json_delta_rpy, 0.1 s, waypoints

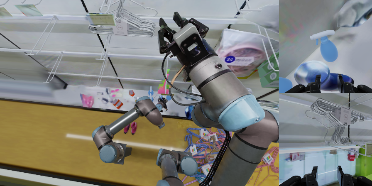R 424 -35 1608, 87 49 0, -49 87 1, 41. L 617 -127 325, 52 -22 -82, -67 -71 -23, 35. Camera 81 -13 1883, 37 12 -92, 12 -99 -8

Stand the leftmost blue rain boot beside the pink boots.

{"right": {"position": {"x": 0.0, "y": 0.1, "z": -0.1}, "rotation": {"roll": -0.2, "pitch": -0.1, "yaw": 0.2}, "grip": 0.46}, "left": {"position": {"x": 13.4, "y": -3.4, "z": -15.5}, "rotation": {"roll": 0.4, "pitch": 0.3, "yaw": -0.6}}}
